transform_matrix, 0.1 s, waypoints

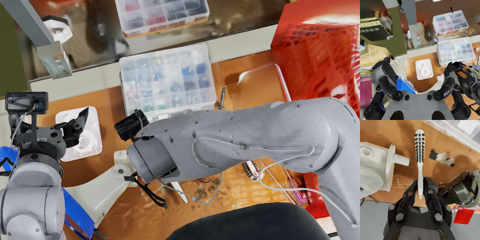R 319 49 29, 0 -1 -100, 36 -93 0, 13. L 449 238 226, 78 -13 -61, -17 -98 -2, 121. Camera 194 39 1294, 17 -3 -98, -20 -98 0
right matrix: 0.933 0.359 -0.005 0.319 0.359 -0.933 -0.005 0.049 -0.006 0.003 -1.000 0.029; gripper: 0.013
left matrix: 0.595 -0.173 0.785 0.449 -0.120 -0.985 -0.126 0.238 0.794 -0.019 -0.607 0.226; gripper: 0.121

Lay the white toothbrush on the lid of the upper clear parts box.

right matrix: 0.933 0.360 -0.004 0.320 0.360 -0.933 -0.002 0.050 -0.004 0.001 -1.000 0.062; gripper: 0.000
